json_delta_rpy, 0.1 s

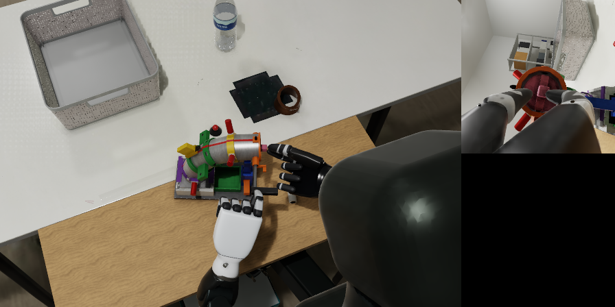R 443 -89 179, 85 53 7, 12 -7 -99, 15, tips -22 58 215, -15 90 209, -21 60 145, -42 70 137, -64 81 133. L 356 -23 178, 63 -77 -13, 5 -13 99, 11, tips 25 102 182, 18 136 181, 26 99 132, 45 106 120, 66 117 112. Camera -4 184 1107, 44 -18 -88, -38 -93 0

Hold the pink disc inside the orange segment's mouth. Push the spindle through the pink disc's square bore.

{"right": {"position": {"x": -0.9, "y": -1.9, "z": 0.1}, "grip": 0.23, "thumb": {"thumb_x": 0.1, "thumb_y": -0.9, "thumb_z": 0.2}}, "left": {"position": {"x": 0.7, "y": 0.2, "z": -0.1}, "grip": 0.00}}
